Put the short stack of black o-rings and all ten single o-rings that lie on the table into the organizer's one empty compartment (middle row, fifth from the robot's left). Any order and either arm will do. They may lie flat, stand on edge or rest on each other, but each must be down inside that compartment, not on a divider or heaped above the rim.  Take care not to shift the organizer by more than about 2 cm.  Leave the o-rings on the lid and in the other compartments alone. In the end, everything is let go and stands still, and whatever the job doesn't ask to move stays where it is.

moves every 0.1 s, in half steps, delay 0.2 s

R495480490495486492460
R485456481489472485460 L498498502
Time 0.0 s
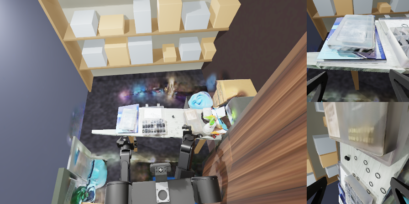C556 R550813392493560580505580440100e547812291 L440818382495539592600501505099e436812261

R490430503492458473460 L498498502
R486420527490450471470
R481436551488446467486
R482458561488448465500
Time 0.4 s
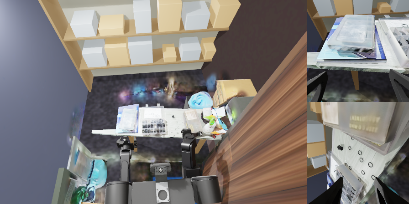C556 R546806390480572567530569434039e567807302 L440818382495539592600501505099e436812261

R480494559480450469500
R484506561478450468500
R494516562478452466500
R498522562478454466500
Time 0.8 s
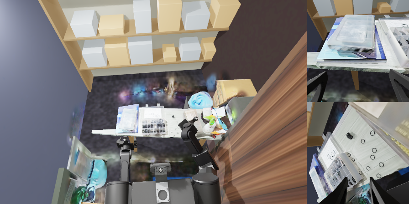C556 R541801401473583550567553447034e589789327 L440818382495539592600501505099e436812261

R498534556476456468500
R500540554476456468500
R505546548476456468500
R507550545476458468500e479416567
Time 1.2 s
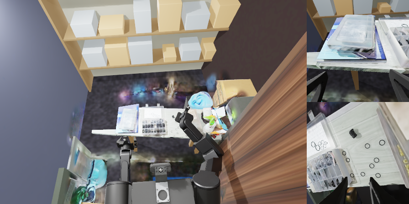C556 R538805411478594528591530472034e592773342 L440818382495539592600501505099e436812261

R502558536476460472500e468422562
R510556535482458467500
R505556522482468475500
R487552509483472481500
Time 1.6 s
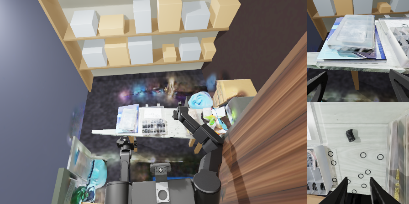C556 R540815419493599508600507501034e588760352 L440818382495539592600501505099e436812261

R488534505491484489500e464476524
R494516506e481474517
R499500508
R496496506
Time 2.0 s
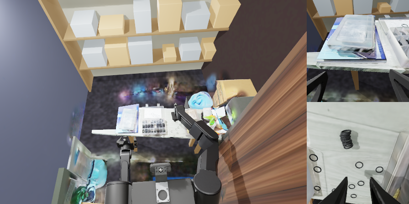C556 R539824419500600499599500514034e582757357 L440818382495539592600501505099e436812261

R494496504
R494496504
R494496504
R494496504
R492494503
R492496501
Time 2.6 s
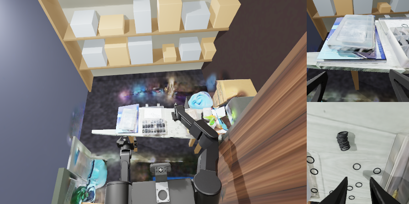C556 R540824419501600500599499513034e581755358 L440818382495539592600501505099e436812261

R492498499
R492500499
R494500500
R496500500
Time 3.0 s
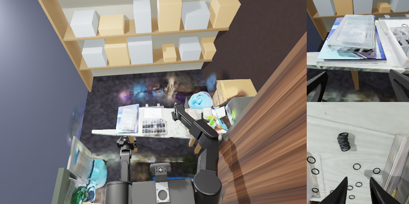C556 R539823420501600500599499514034e581755358 L440818382495539592600501505099e436812261

hold
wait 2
R498510500
R498520502
R496528498
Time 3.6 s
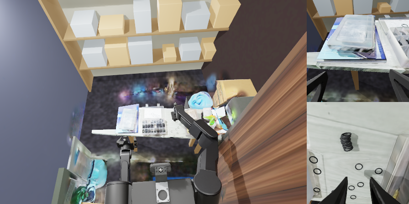C556 R539824420501600501599499514034e580755358 L440818382495539592600501505099e436812261

R498534496
R501538490e492502501
R503542484e492504501
R509532491
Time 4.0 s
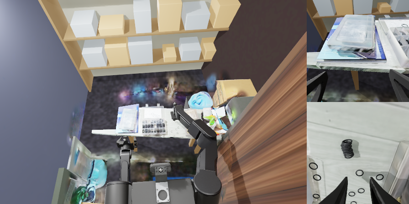C556 R537827421499600501599501513034e578755359 L440818382495539592600501505099e436812261

R504524494
R498522494
R499526490
R501522488
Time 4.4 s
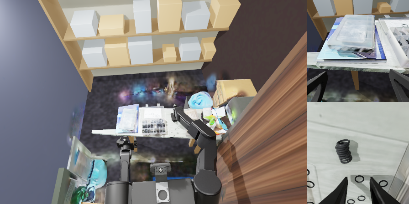C556 R538831421500600501599499514034e577756359 L440818382495539592600501505099e436812261

R501518488
R501512490
R501512492
R501512492
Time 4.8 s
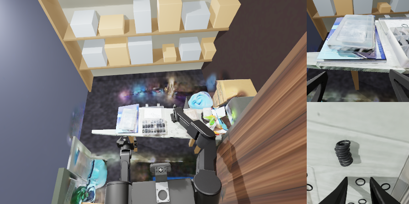C556 R538832420500600501599499513034e577756359 L440818382495539592600501505099e436812261

R501512492
R501512492
R501512492
R501514490498500500480
R501514490498500500480
R503516488498500500484
R503514490498500500494
R503514490498500500495
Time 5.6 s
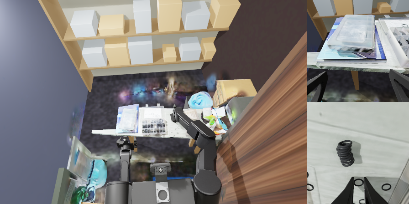C556 R538832420500600501599500514015e577756359 L440818382495539592600501505099e436812261

R503516488498500500495
R503514488498500500505
R501488490
R501464490
R469436490
R452416495
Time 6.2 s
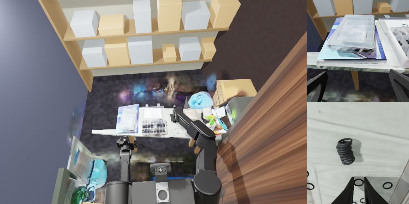C556 R536831418500600498599500513015e577756359 L440818382495539592600501505099e436812261

R412422494508496501500e470454526
R383444488508494503500e440460528
R359470475504490500500
R350482470502490502500
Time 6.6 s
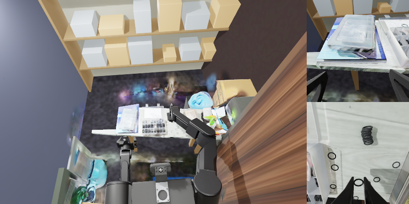C556 R525821415501600499600499509015e572752361 L440818382495539592600501505099e436812261

R375488476502494500500
R401490483
R438498494
R456504499e454482505
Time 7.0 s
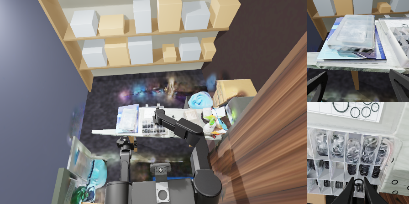C556 R498820408500600499599501514015e556752364 L440818382495539592600501505099e436812261

R480508505e474480506
R497502510
R503490516
R501490512
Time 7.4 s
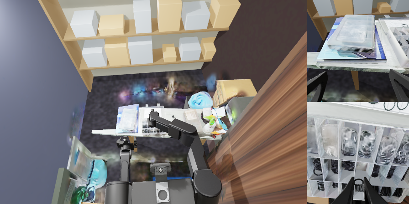C556 R492823406500600498599500514015e548751364 L440818382495539592600501505099e436812261

R501488510
R501488510
R501490510
R501490510
R499490508
R500490506
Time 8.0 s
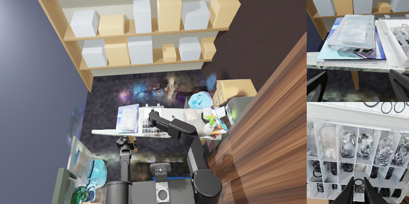C556 R492823407500600499599500513015e548751364 L440818382495539592600501505099e436812261

R498494502
hold
hold
hold
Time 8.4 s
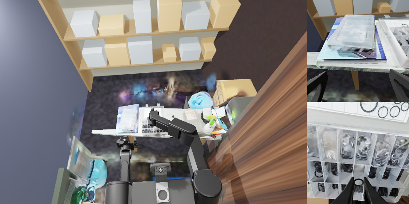C556 R492822408500600500599500513015e549750364 L440818382495539592600501505099e436812261

R518494501
R536490502
R530492504
R526498508
R502504502
R492506501e486488503
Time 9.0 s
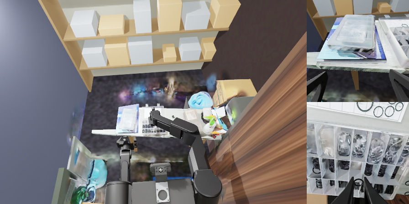C556 R494821408500600500599500514015e550749365 L440818382495539592600501505099e436812261

R490508501e484488503
R488504503
R492502501
hold
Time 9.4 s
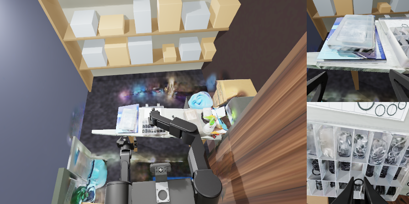C556 R492822408500600500599500514015e549748365 L440818382495539592600501505099e436812261

R504504502
R504504502
R504504502
hold
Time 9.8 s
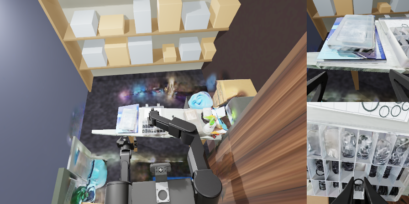C556 R492822408500600500599500514015e548748365 L440818382495539592600501505099e436812261

hold
hold
hold
R500502498500500500516
R500500498500500500516
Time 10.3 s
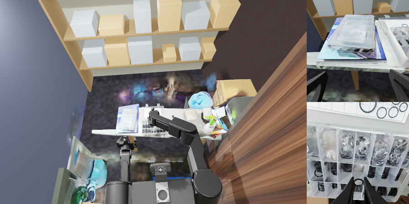C556 R493822408500600500599500513015e548748365 L440818382495539592600501505099e436812261

R508480497500498502511
R518460495
R559460490
R605470495e612470503
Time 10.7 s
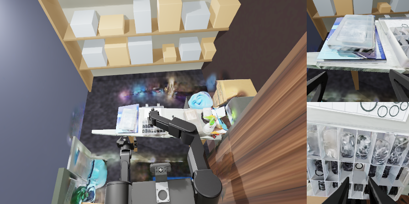C556 R492820406500600499599500515030e552747365 L440818382495539592600501505099e436812261

R633490485e631478495
R630494479
R614496474
R612504469
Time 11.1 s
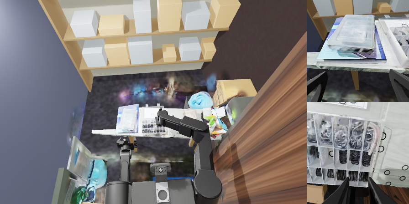C556 R513817404500600500599500513030e570744364 L440818382495539592600501505099e436812261

R580540473
R544576473
R504578474
R489556485
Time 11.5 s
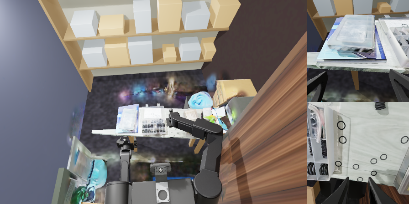C556 R529822401500600502599500514030e584745360 L440818382495539592600501505099e436812261

R486530499
R488518499
R498514496
R500510496
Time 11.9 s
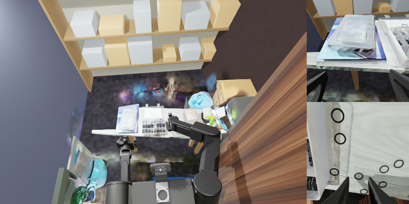C556 R526829399500600501599500515030e582750359 L440818382495539592600501505099e436812261

R498506498
R498504496
R498504496
R498504496
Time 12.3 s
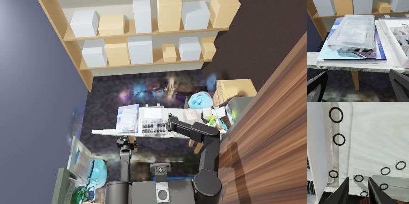C556 R527830399500600501599500514030e582751359 L440818382495539592600501505099e436812261

R498504496
hold
hold
hold
hold
